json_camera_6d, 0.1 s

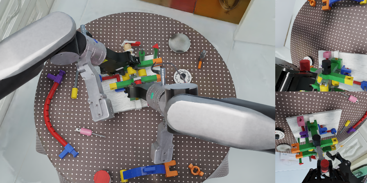R 3 -12 918, -30 -15 94, -95 12 -29, 16. L -27 -60 976, 48 18 86, -85 33 41, 32. Camera 1075, 0 -32 -95
{"right": {"position": [0.003, -0.012, 0.918], "rotation": [0.064, 0.981, 0.182, -0.951, 0.115, -0.287], "gripper": 0.016}, "left": {"position": [-0.027, -0.060, 0.976], "rotation": [0.214, 0.926, -0.311, -0.849, 0.334, 0.410], "gripper": 0.032}}

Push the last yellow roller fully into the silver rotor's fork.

{"right": {"position": [0.003, -0.012, 0.918], "rotation": [0.065, 0.981, 0.182, -0.951, 0.116, -0.286], "gripper": 0.000}, "left": {"position": [-0.023, -0.057, 0.983], "rotation": [0.213, 0.926, -0.311, -0.849, 0.333, 0.410], "gripper": 0.031}}
